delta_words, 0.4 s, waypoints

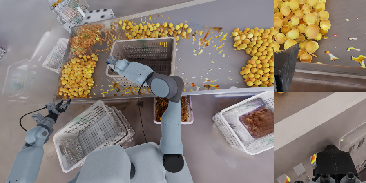R -424 809 555, -57 64 51, 66 -1 75, 0. L -728 711 245, -7 56 83, 100 0 8, 65. Camera 1429, -23 91 34, 97 25 0

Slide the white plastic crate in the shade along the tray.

R left 10 down 1 near 3 tipaway 0 L right 0 tipaway 0 open 1
